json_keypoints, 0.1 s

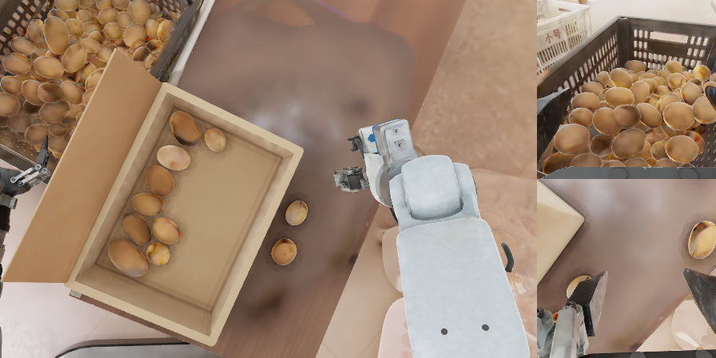R 474 -416 178, 14 2 -99, 29 -96 2, 64. L 543 207 103, 95 -16 -27, -16 -99 0, 101. Camera 437 -155 1000, 2 -12 -99, 0 -99 12
{"right": {"points": [456.4, -418.8, 296.5, 461.4, -376.1, 176.8, 486.2, -456.5, 178.8]}, "left": {"points": [429.0, 226.5, 135.5, 532.8, 147.5, 102.9, 552.8, 267.2, 102.4]}}

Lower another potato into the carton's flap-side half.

{"right": {"points": [469.2, -448.0, 276.4, 474.4, -404.8, 156.8, 495.1, -487.0, 158.1]}}
